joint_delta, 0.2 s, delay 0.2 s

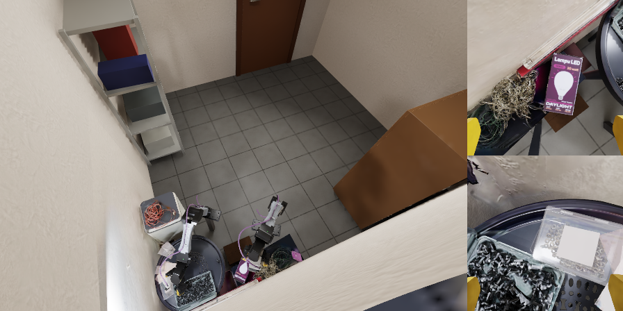R joints 0 112 76 -11 15 28, 509 -271 91, 66 -25 -71, -49 -86 -15, 93. L joints -16 79 98 -83 -7 -13, 281 172 297, 46 0 -89, -1 -100 0, 93. Camera 448 92 1635, -52 -13 -85, -24 97 0

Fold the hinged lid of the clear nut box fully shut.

R520390452437497444501
